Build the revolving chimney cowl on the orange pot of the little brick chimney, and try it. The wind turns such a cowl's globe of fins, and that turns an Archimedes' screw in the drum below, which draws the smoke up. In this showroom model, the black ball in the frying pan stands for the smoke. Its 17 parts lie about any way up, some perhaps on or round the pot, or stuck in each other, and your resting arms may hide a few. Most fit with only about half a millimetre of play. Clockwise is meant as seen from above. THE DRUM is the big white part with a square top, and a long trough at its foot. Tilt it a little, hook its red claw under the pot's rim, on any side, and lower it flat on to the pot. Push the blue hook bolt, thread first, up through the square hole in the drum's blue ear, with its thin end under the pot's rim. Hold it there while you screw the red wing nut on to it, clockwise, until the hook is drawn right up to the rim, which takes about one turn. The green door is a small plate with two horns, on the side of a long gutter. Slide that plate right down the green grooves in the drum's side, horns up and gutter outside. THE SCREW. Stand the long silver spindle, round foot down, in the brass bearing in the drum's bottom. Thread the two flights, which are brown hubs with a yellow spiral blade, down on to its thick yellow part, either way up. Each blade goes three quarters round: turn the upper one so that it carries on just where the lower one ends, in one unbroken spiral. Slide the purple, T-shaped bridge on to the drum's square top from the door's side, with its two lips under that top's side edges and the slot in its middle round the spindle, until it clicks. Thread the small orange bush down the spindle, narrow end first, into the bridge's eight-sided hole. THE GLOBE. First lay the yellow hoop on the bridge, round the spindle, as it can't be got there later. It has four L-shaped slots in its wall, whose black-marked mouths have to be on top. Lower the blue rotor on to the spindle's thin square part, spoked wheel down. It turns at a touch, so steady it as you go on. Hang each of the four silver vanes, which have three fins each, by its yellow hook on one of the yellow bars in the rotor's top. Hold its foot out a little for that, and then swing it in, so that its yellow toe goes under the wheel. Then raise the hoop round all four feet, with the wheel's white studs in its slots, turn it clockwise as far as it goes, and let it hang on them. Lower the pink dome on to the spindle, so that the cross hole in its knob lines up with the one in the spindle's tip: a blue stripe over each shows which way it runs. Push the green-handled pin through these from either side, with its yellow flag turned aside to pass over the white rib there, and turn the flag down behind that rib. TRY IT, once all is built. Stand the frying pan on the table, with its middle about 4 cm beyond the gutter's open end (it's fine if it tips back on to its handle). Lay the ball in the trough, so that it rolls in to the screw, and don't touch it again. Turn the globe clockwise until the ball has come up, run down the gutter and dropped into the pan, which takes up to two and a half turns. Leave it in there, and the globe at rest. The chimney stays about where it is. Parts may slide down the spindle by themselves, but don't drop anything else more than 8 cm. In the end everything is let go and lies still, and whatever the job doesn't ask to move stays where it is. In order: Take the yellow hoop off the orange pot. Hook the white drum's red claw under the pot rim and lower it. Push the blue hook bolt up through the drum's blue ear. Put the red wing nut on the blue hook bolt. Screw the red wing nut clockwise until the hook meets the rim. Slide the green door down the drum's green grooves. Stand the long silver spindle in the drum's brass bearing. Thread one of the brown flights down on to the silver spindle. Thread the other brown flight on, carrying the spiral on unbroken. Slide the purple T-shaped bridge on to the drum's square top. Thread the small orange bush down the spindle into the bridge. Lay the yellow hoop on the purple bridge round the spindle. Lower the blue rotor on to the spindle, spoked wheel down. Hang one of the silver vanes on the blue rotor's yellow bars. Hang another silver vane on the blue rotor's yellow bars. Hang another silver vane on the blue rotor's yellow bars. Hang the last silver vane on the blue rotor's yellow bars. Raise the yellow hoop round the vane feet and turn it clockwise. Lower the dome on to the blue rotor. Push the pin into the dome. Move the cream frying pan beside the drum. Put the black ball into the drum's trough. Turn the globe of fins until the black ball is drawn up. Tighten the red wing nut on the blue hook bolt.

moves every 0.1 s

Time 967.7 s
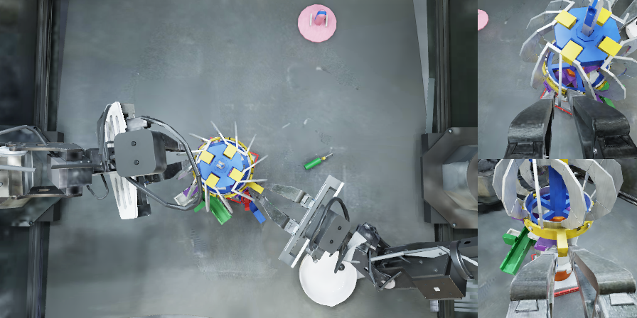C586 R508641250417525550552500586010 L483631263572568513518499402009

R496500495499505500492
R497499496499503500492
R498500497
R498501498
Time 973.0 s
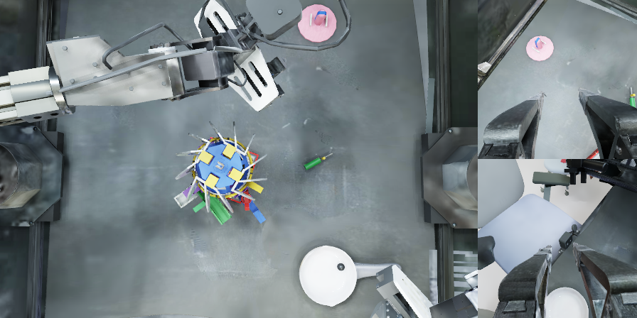C586 R538613196431543441436503577021 L515628304558570541557500418035

R554517527526482491500 L535530546501494498500
R552519536527486490500 L533531545501494498500
R546520545527492489500 L528531545501494497500
R543519549527495490500 L525531543501494497500
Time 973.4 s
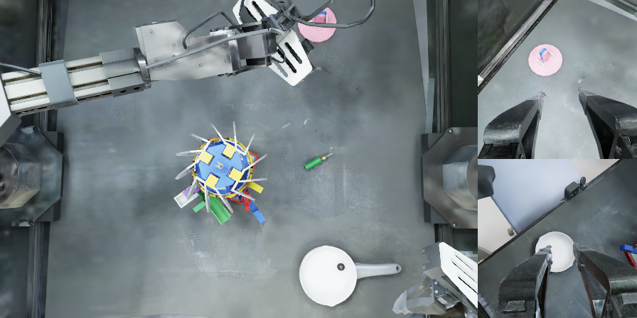C586 R559620210449570450422487561021 L529646319555571544562500422035

R536515549524498491500 L522528541501495497500
R532513548522500491500 L519526538501496497500
R526510543518502492500 L516521534501496497500
R522508538515504493500 L514516531501497497500
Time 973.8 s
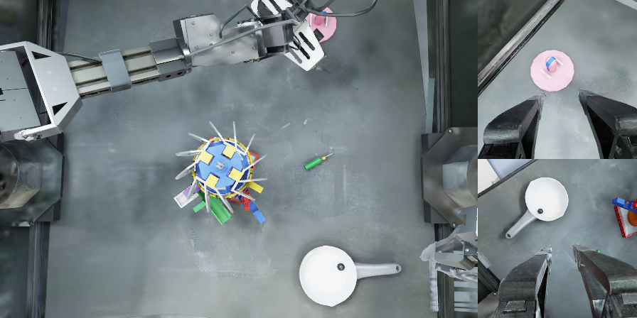C586 R569623225455583468420479557021 L535659328554571546565500424035

R518505531512504494500 L511509525501497498500
R516504526511503494500 L509503522501498498500
R510503516507502496500 L506493515501499497500
R504501506503501497500 L502487511501499497500
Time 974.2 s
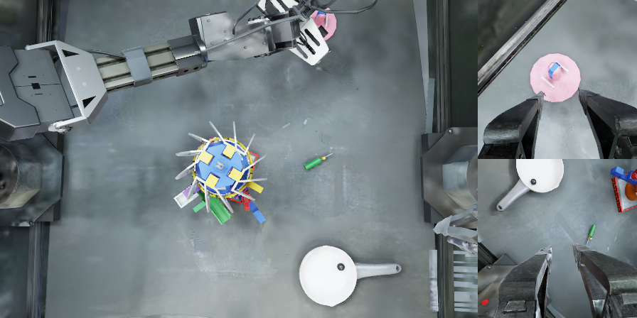C586 R575625234458589481422476557021 L539667333553571546566500425035

L500483510501499497500
L501483508502499497500
L500482509502499498500
L499483509502499498500
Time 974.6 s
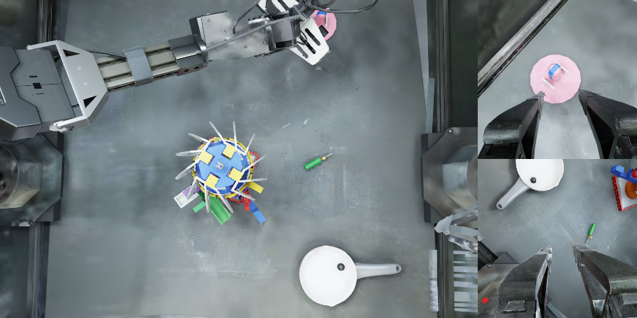C586 R575624235459589481422476557021 L539667333553571546566500425035

L499484508501498497500
L499483508501499497500
L499483508
L499484507
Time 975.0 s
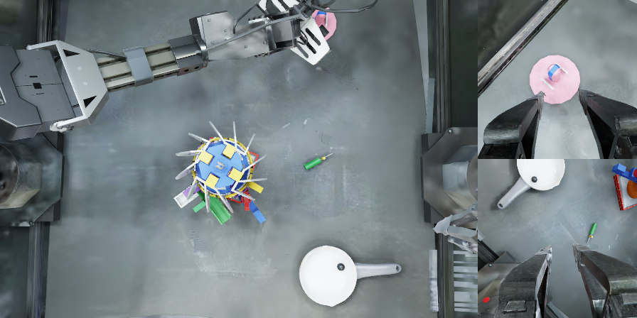C586 R575625234460590481421477557021 L539666333554571546566499425035

L499483509501499498500
L499484508
L498484509501498498500
L499483509502498498500
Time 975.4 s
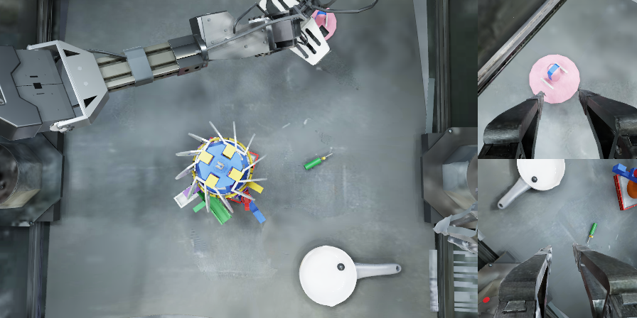C586 R575625234460590481421477557021 L539667333553571546566500425035

L499483509502498498500
L499483509501499497500
L500482507501499497500
L499482508501499497500
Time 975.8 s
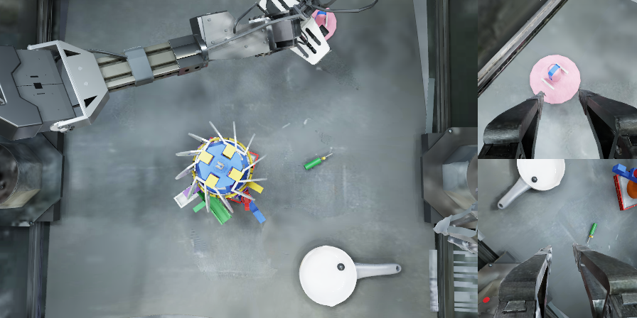C586 R575625234460590481421477557021 L539667333553571546566500425035

L499484509501499498500
L499483508502499497500
L498483509502499498500
L499483508502499498500
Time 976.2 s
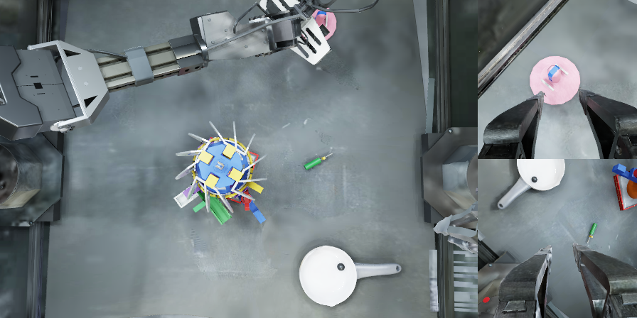C586 R575625234460590481421477557021 L539666333554570546566500425035

L498484508
L498484507501498498500
L499483507501499498500
L499483508501498497500
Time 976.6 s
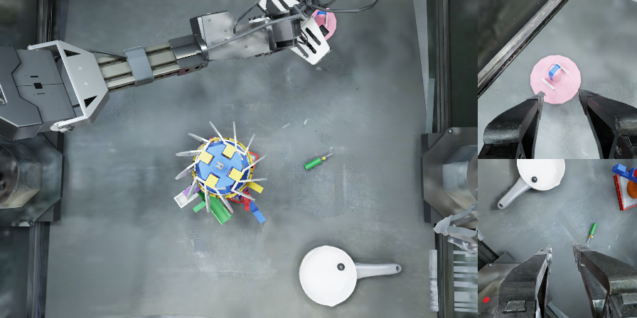C586 R575625234460590481421477557021 L539666333553571546566500425035

L499483508501498497500
L502487512501498498500
L505491517501498498500
L506493522501498498500
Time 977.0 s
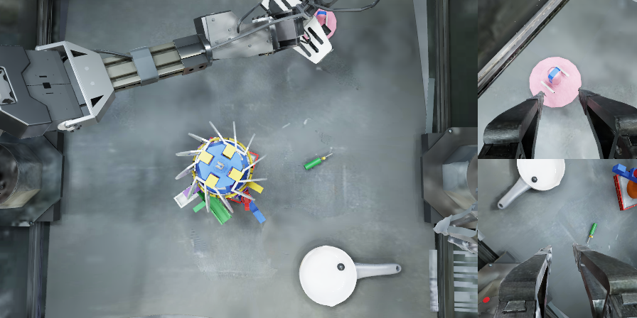C586 R575625234460590481421477557021 L541668334553571547566500425035

L507494523502498497500
L507492522502498497500
L506491519502499497500
L506490515
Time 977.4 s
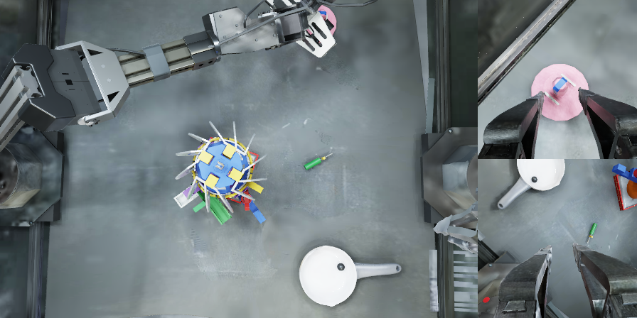C586 R575625234460590481421477557021 L543672338553571547567500426035

L503487513501499498500
L503486512501499498500
L503486512501498497500
L503487514501498497500
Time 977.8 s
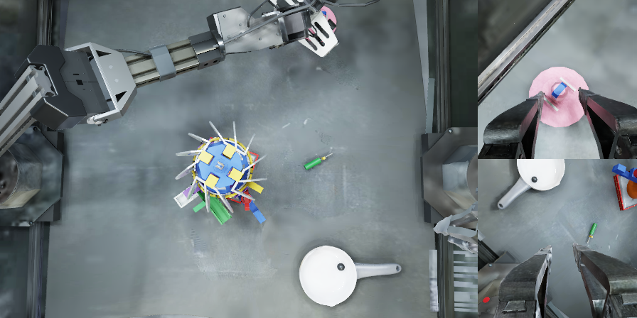C586 R575625234460590481421477557021 L545674339553571547567500425035

L504487514501498497500
L503486514502499497500
L501484512
L500481511502499497500
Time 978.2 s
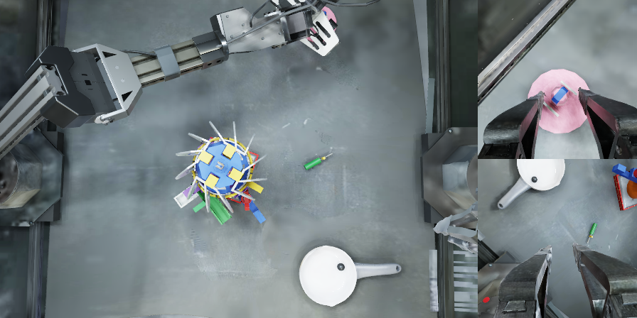C586 R575625234460590481421477557021 L546676340553571547567499425035

L499481511501499498465
L500481510501499498465
L499480510502498498478
L499480510502498497484
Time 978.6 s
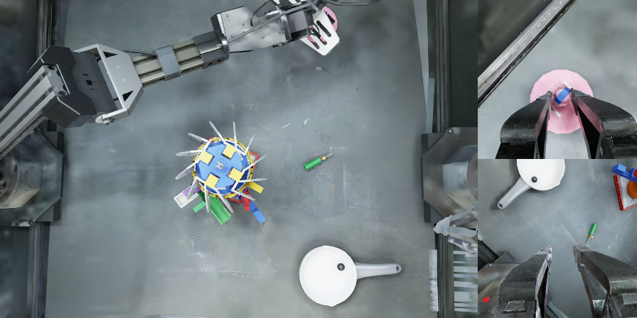C586 R575625234460590481421477557022 L546676341553571547567500425017

L499480510502499497484
L500481508501499497484
L499482509501499497490
L499481508
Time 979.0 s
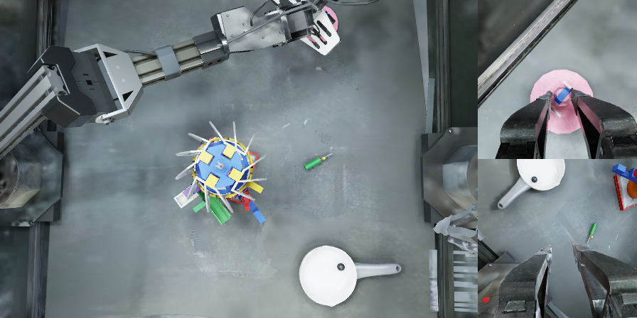C586 R575625234460590481421477557022 L546675341553571547567499425017

L498482510
L498482508
L498482508
L498481510
L498482509
L497482510
L497481510
L498482509
L498481509
L498481509
L498482509
L497482510
L498481509
L498482509
L498482509
L498481509
L498482509
L498482509
L498481509
L498481509
L498481509
L498481509
L498481509
L500465505502499497490
L502449500502500497490
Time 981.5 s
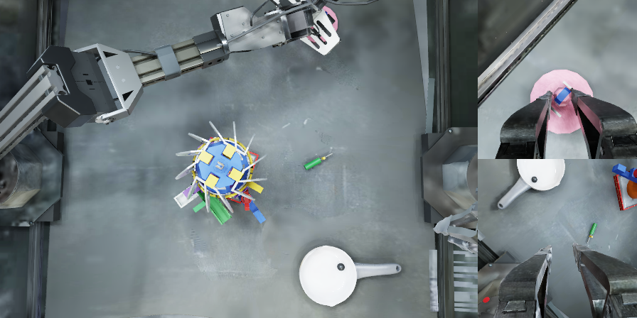C586 R575625234460590481421477557022 L546676341553571547567499426017

L502438491502501497490
L504425485502502496490
L505416473503504495490
L503418461502506496490
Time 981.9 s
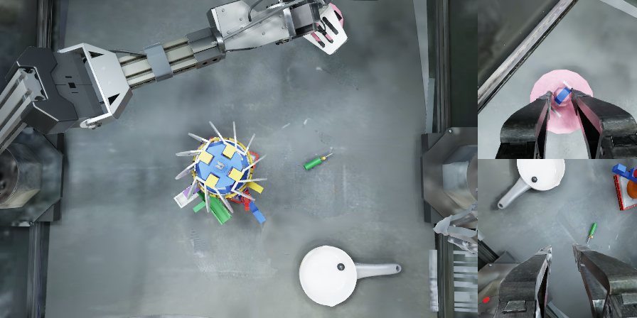C586 R575625234460590481421477557022 L545664337552572546566500425017

L500417454502507496490
L496417451502507496490
L490421450502507496490
L486424449502507497490
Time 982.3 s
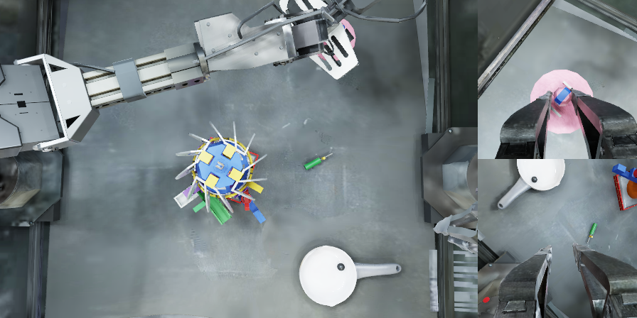C586 R575625234460590481421477557022 L545643317557571541558500419017

L481424448502507496490
L477426448502507496490
L473431448501508497490
L469433450501508497490
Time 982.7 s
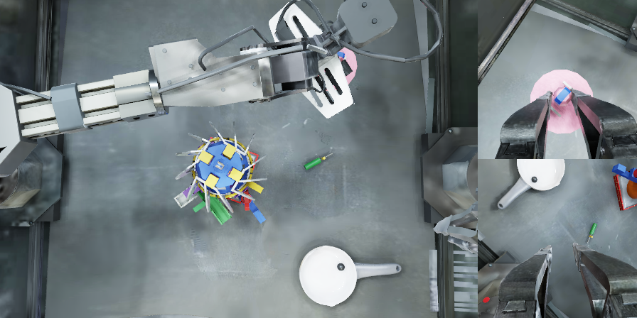C586 R575625234460590481421477557022 L538626299560571536550501414017

L463438452501507497490
L460440452501507497490
L455445452500508498490
L453449453500508498490
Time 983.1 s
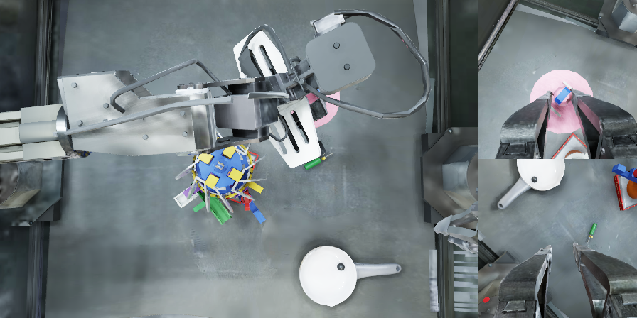C586 R575625234460590481421477557022 L528612283563571531543500410017

L449453456500508498490
L447458459501508498490
L447466463500508498490
L448472467500508499490
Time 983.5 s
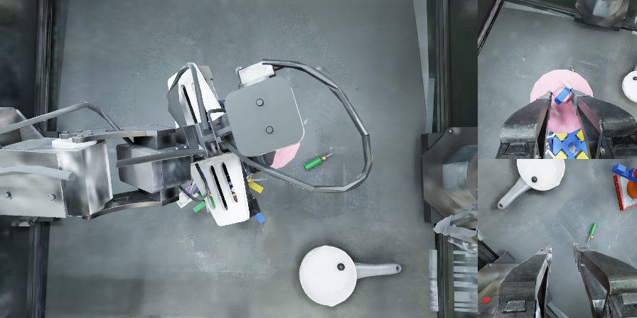C586 R575625234460590481421477557022 L512601268566571524534500406017

L455483476500506499490
L462490481501505499490
L473499489501503499490
L480503493500502499490
